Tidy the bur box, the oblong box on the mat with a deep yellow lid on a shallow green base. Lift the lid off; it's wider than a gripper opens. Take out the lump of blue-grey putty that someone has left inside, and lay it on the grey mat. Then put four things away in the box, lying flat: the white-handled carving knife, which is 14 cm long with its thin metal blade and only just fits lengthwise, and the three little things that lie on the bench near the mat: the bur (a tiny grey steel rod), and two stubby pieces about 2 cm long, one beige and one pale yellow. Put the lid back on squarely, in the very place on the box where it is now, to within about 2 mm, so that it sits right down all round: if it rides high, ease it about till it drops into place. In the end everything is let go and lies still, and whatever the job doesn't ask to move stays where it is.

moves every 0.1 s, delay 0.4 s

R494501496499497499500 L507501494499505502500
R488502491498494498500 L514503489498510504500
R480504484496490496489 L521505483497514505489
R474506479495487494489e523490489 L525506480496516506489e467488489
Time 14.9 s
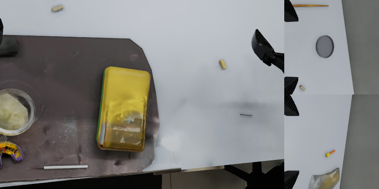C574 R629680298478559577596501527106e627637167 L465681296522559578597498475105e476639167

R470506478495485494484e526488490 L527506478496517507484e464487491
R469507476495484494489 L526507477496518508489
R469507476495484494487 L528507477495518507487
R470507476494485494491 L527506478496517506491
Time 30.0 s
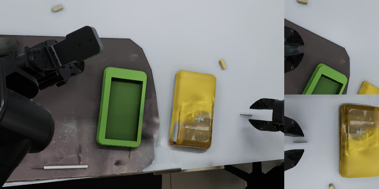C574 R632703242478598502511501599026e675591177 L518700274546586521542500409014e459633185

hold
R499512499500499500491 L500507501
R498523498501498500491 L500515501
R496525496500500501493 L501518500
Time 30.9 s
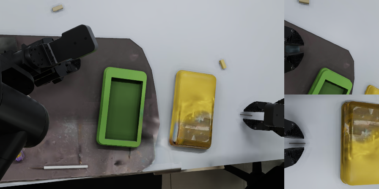C574 R632710241478598502509500600018e673597176 L516706276546586521541500409014e459634186

L501501499500500500508
hold
hold
hold
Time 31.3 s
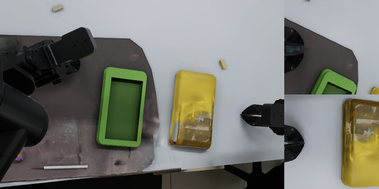C574 R632712241478597502508500600001e672598176 L516710275546587521541500409018e460634186

hold
R499488500 L500490499
R499476499 L500478500
R488464502 L499469513
R475461502 L496466527
R464473502 L494474536501500500506
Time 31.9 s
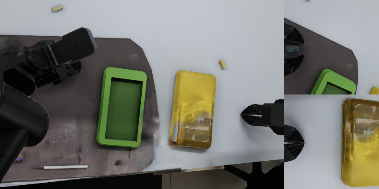C574 R631712241477597502509500600001e673598176 L517709275546587521541500409023e460634186

R462487502 L493486537501501500506
R459493502 L493494535500501500505
R471495502 L496495524
R472497503 L497500523501500500505
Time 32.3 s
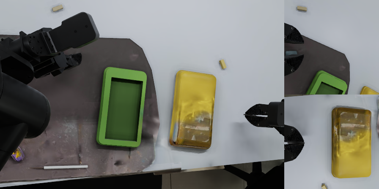C574 R626699241478598502510500600001e675593177 L515699281546587520541499409023e459632191

R468499503 L497505526
R457499502 L494506532
R470498502 L496502524
R471498502 L497504516
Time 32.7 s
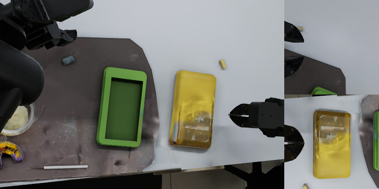C574 R613697242478598502509500600001e671601178 L513697292546587520541500409029e460630201

R468499504 L499507513
R458499502 L498509514
R471499502 L499505511
R472498502 L499501506
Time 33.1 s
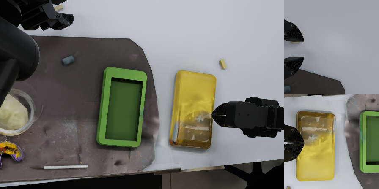C574 R601697242478598502509500600001e665610182 L511699302545587520541500409032e464628208

R468499503 L500499502
R460499502 L501498501
R473500501 L501498501
R474500502 L501499501
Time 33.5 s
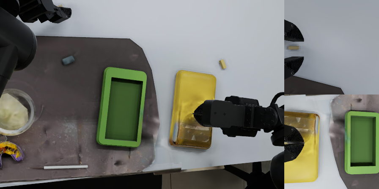C574 R589697242478597502509500600001e658617187 L510702305545587520541500409032e466627212

R469500503500501499499
R460499502
R473499502
R475501502e477511506
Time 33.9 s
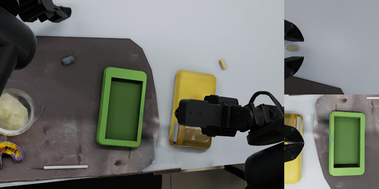C574 R577696243477597502509500600001e650623193 L510702306545587520541500409032e466627212

R474503503e474513504
R470504498
R478504499
R484501502
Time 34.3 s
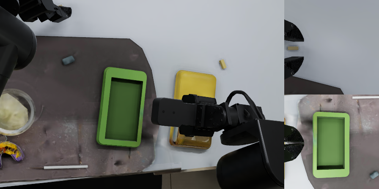C574 R565696244478598503510499599001e640628200 L510702306546587520540500409032e466627212

R488503501
R490504501e487507493
R492505501e488508490
R492506497
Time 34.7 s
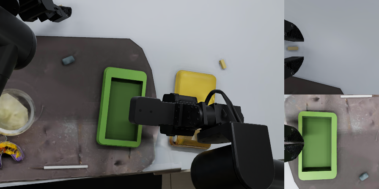C574 R555698243478597502510500600001e631631201 L510702306546587520540500409032e466627212

R493505499
R493504500
R493504500
R495503499e491506490
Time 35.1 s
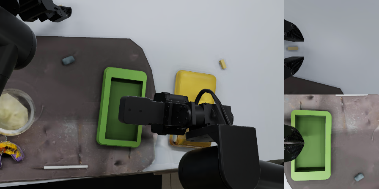C574 R552699244478598503510499600001e626634200 L510702306546587520540500409032e466627212

R497501499e494505490
R499502497
hold
hold
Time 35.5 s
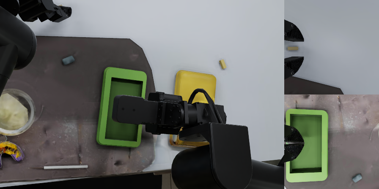C574 R549700244478598503510499600001e624634200 L510702306546587520540500409032e466627212

hold
R500508499 L499511501500500500492
R500515499 L499522501500500500492
R500519497 L498524499499500500493
R500518498499501501499 L499519499
R500514499 L499510500500500500475
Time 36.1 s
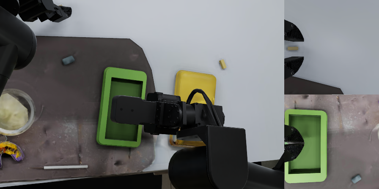C574 R549701244478597503510499600001e622636197 L510702306546587521540500409031e466627212

R501511499 L500504499499500500476
R500506499500500500514e495502494 L500500500500500500484
R500502499499500500510e496502496 L500500500500500500494
R499500499499500500507 L499500499500500500494
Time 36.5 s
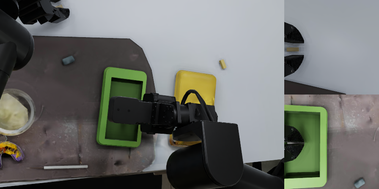C574 R549708244477597502510500600002e621637193 L509710306546587520540500408021e468627213

L499501499500499500494
hold
hold
hold
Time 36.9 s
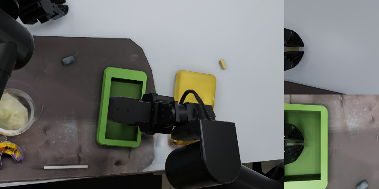C574 R549710243477597502510501599010e620638191 L510711306546586520540500408008e469627214

R501488501 L500488499
R502475501 L500476499
R516468510501497500500 L507466490500502500494
R531468516501494500500 L513464478500504500494
R539479521502493500509 L518477470501506500494
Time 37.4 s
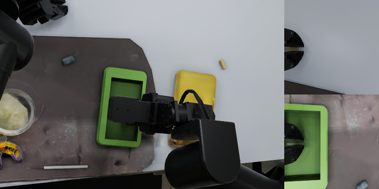C574 R549709243477597501510501599010e621637192 L510710306546587520541500409008e468627213

R537490520502493500509e531488498 L518491468501507500494
R537497517501493500507 L518498465499507500494
R525499510500495500500 L511498477499505500494
R526499512500495500509 L512500478500505500494
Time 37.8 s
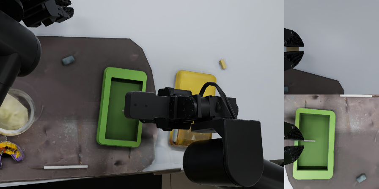C574 R556698246477597500504501600011e628634197 L513698301546587519538500408008e464628209

R529500512500493500508 L514501472500506501494
R540500519501494499506 L518502465500507500494
R527499513501496500500 L512501476500505500494
R528499514501496499509 L511501477500504500494
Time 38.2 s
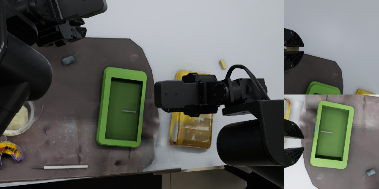C574 R567696252476597498494501600019e639629196 L519696290548586515530500405008e461630202

R530500513500493500508 L514500473500505500494
R539500518500493499506 L518501466499507500494
R528499514501496499500 L512501477500505500494
R527499514501496499509 L512501477500505500494
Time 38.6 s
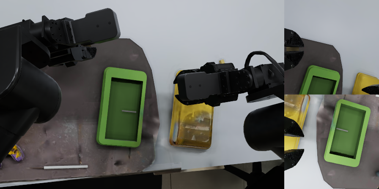C574 R578697257476597496485500599026e646625197 L525696280549586511523500403008e459631197

R530499513500493500509 L514501472500506501494
R540499519501493500507 L518501466499507500494
R528498514501496500500 L513501476499505500494
R527502513500496499506 L512501476500505500494
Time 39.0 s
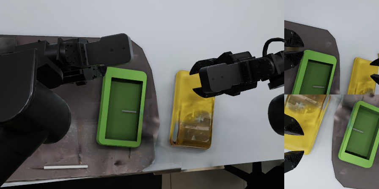C574 R589697262477597494476501597033e652620198 L531696270550586508516500401008e459632193

R528505513500493500506 L515500471500506500494
R537507516500494499500 L518501465500507500494
R525504511500497499500 L511501477500504500494
R517506507500498500500 L511502478500504500494
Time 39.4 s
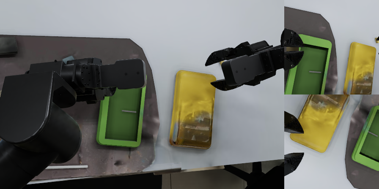C574 R600697268477597492467500594041e656615200 L537696260550587504508500400008e458632190

R512508505500497500500 L512502477500505500494
R512509505 L514502474499505500494
R507507505501498500500 L510502480500504500494
R506505504 L508502485500503500494
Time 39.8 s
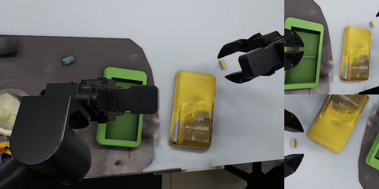C574 R610699273478597490460500592046e656613203 L543696249550586500500500400008e458633187

R504502502 L507503488
L506503490500502500494
L505503491
L504503493
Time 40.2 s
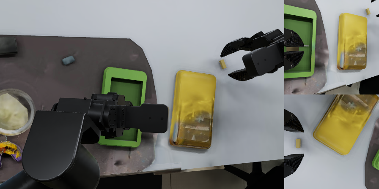C574 R614703274478597489457500590046e656613205 L548697241550587497495500400008e458633185

L504503493500502500494
L504503493
L504503494
L503502496
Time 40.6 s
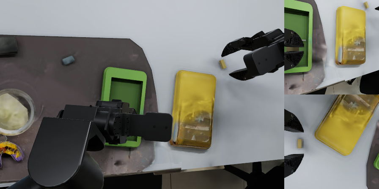C574 R614703274478597490457500590046e656613205 L549698238550587496493500400008e459634184

L501501497
hold
hold
hold
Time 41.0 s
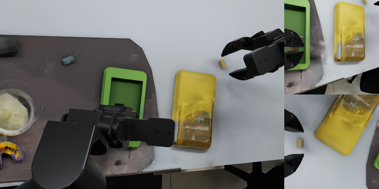C574 R614703275478597490457500590046e656613205 L551699235550587495491500400008e459634183

R500511500500502500491 L500508500
R499523501499504500491 L500516500500501500494
R498525498499503500493 L500520498
R498520498 L500519499
R500510498499500500461 L500514499
R499504498499500500462 L500511499
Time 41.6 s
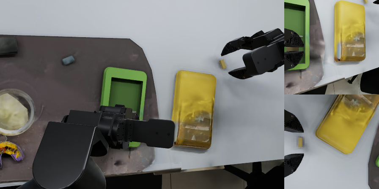C574 R614705275478597491459500591042e655613205 L551701235550587495490500400008e459634183

R499500501500500500472 L500505500500500500514
R499500500500500501478 L500502500500500500510
R499500500500500501478 L501500500500500500508
R499500500500500500478
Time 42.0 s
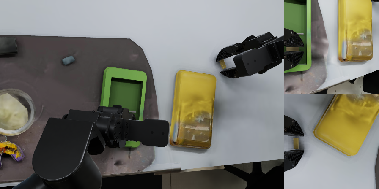C574 R614712275478597490460500592025e652616206 L551707235550587495490500401008e460635182

hold
hold
hold
R500488499 L499490500
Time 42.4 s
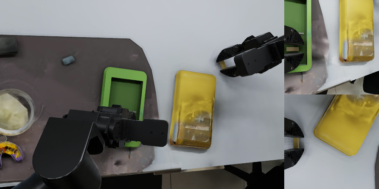C574 R614712275478597490460500592022e652615206 L551708235550587495490500401016e461635182

R500477499 L498479499
R491468497500503500490 L488471493
R479464493500504500490 L476470487501499499500
R468475490500505501490 L470481482500498499505
R466488489500506500490 L471491481500498499505
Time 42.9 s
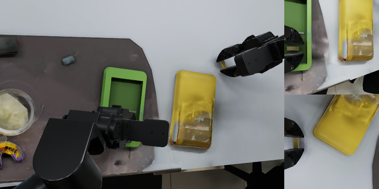C574 R614709275478597490460500592022e653615206 L551706234549587494490499400016e459634181

R464495487500507500490 L470496481500498499500
R475497491500504501490 L482498488
R476500490500504501490 L482499488500499499507
R472501489500506500490 L477498486500499499506
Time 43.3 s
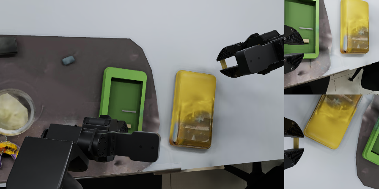C574 R605697273478597492467500594022e656614202 L542697229550586496492500400018e451629176

R460501485499506501490 L469500481499498500505
R475502489499504500490 L482500489
R475501490500504500490 L482503488
R471501490500507500490 L479504487501499499500
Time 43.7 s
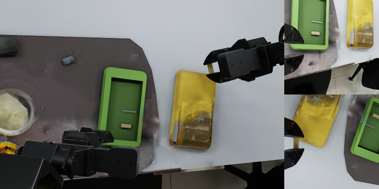C574 R595696269477597494475500597022e653618201 L533696223552586497494500400023e442623169

R460501485499507501490 L472507483500498499500
R476501490499504501490 L483504488
R475501490499503501490 L487507492
R472501490500507500490 L490507494
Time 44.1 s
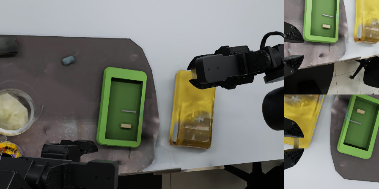C574 R584696266477597497484500599022e648622200 L525697218552585498496500400026e435615163

R460500486500507501490 L486510492
R475500489499504501490 L491506495
R477502490499503500490 L496503498
R478504492500505499490
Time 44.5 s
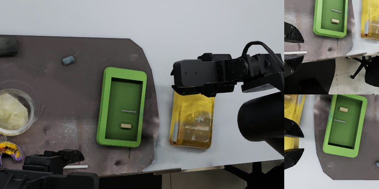C574 R573696262476597499493500600022e641627200 L518699213553585499497500400026e431608160

R473504490499504501490
R480503493499504500490
R486503495500504500490
R488504495
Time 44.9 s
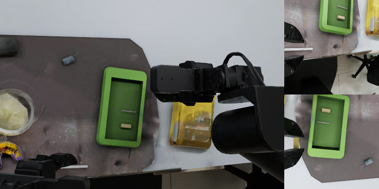C574 R563696258476597500500500600022e633631200 L516701211553585498497500400026e429606159

R491505496500502500490
R492505496
R494505496499501499490
R495505497500502499490
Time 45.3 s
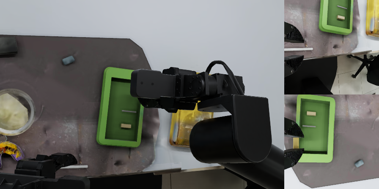C574 R555697256475597501506500600022e626633200 L516701211553585498497500400026e429606159

R494504497
R493504497
R496504497
R499503498
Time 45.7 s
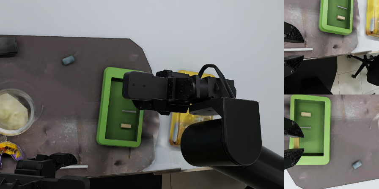C574 R552699254476597502508500600022e623634200 L516701211553585498497500400026e429606159

R501502499
R501501498
hold
R501501499
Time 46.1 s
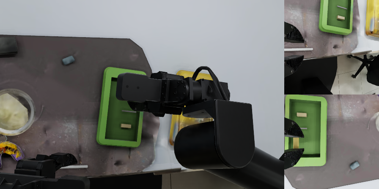C574 R550700254476597502509500600022e621635200 L516701211553585498497500400026e429606159

hold
R500508499499501500490 L500511499500498500495
R500516499 L500522499500498500495
R500519498499502500490 L501523497
R500518498 L501519500
R499514499 L501510501500500500478
R500511499 L500503501500500500478
R500505500500500500514 L501500501500500500486
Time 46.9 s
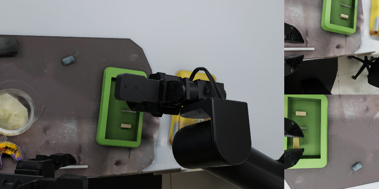C574 R550704254476597502510500600022e621636198 L515707211553585499499500400023e431608158

R499502500500500500510
R499500501500500501508
hold
hold
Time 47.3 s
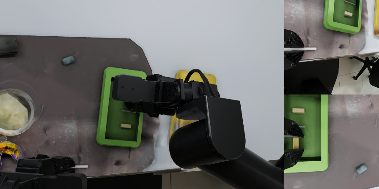C574 R550709253476597502511501599023e619637196 L515710211553585499499500400006e433610158

hold
hold
R501489500 L500488500
R501478500 L500475500
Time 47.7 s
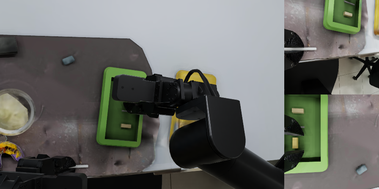C574 R550709253476597502511501599030e619637196 L516710211553585499499500400006e432610158

R514470500 L507469507500494499496
R527468497 L512470513500488499496
R536480496502500501500 L515479515501487499496
R535490497502500503500 L514488513501489499496
R536497492 L512493512500490500496
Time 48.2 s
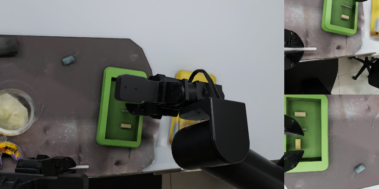C574 R551704252475597501511502599030e622636196 L516704212552585500501500400006e431609158

R536498493500501502500 L511494513500488500496
R536499493 L511495513501487499496
R537500493500501502500 L510497510500487499496
R536500493500500502506 L510498509500487499496
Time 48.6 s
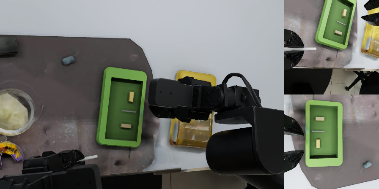C574 R564697251473596502510500599030e634633193 L520698218552585509518500402006e435612154

R538500493501500502506 L512498511500487499496
R537500493501501501505 L511499511500487500496
R538500492500501501500 L511498513500487500496
R537500493500500502500 L512498513500487499496
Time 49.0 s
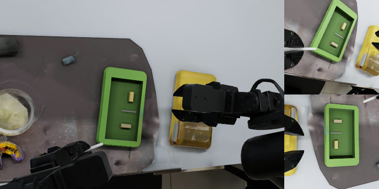C574 R578696249470595502510501599031e646628184 L523696223549585519536500407006e442618151

R539500494 L512498513501488499496
R539503493500501501500 L511499512501487499496
R539505492 L511499513500486500496
R536506493500501501500 L510500511499487500496
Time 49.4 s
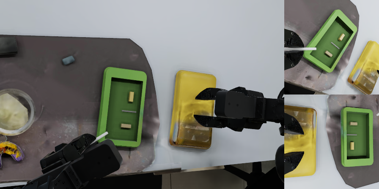C574 R592696246467594503510501599036e655621175 L527697228545585527553500415006e453625148

R530509494 L513499514500485499496
R528512494500500501500 L513500516500482500496
R517509495 L515500516500481499495
R509504498 L516500517500481499495
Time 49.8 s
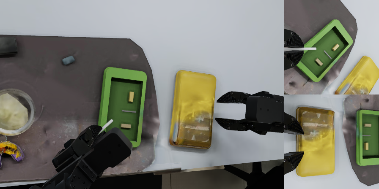C574 R606697244464593503510500599036e662614168 L531696233539585536568500427006e466630146

L514502515499480500495
L513502514499480500495
L512504512499483499496e508507516
L506503515500486500496
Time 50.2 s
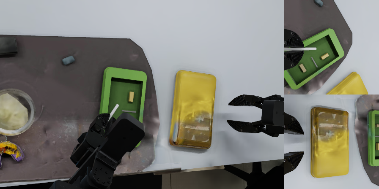C574 R614700243463593504510500599036e665610165 L536696241528584545584500447006e483634144

L504503515501489501496
L503502509500494500496
L503502507500495500496
L502502508501494500496
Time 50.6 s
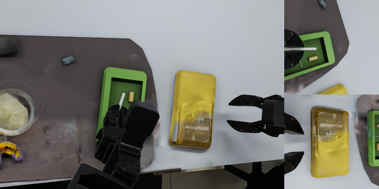C574 R614700243463593504510500599036e665610165 L541697246517585550595499470005e496636147

L504504507500494500496
L504503505500494500496
L504503507500494500495
L504503506500495500495
